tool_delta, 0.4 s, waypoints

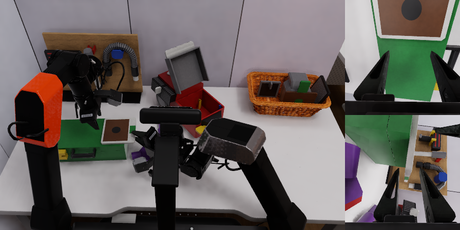R -122 776 676, -83 11 54, -14 -99 -1, 27. L -253 723 692, 14 98 11, 4 11 -99, 56. Camera 859, 0 71 70, 100 0 0

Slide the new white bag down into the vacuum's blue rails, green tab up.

R502499517500500500485 L501500502499501500501
